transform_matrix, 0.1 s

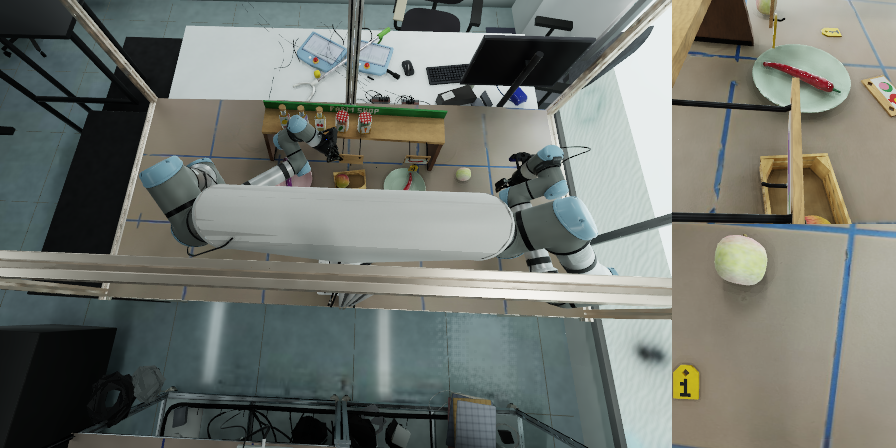R 354 -744 226, -5 3 -100, 10 -99 -4, 88. L 511 40 205, -9 -64 -76, -99 3 10, 7. Camera -233 23 1540, 29 2 -96, 4 -100 -1
right matrix: 0.994 0.098 -0.050 0.354 0.100 -0.994 0.033 -0.744 -0.046 -0.038 -0.998 0.226; gripper: 0.088
left matrix: 0.039 -0.995 -0.093 0.511 -0.768 0.029 -0.640 0.040 0.639 0.096 -0.763 0.205; gripper: 0.007

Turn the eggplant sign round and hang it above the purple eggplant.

left matrix: 0.046 -0.994 -0.100 0.505 -0.768 0.029 -0.640 0.040 0.639 0.106 -0.762 0.210; gripper: 0.000
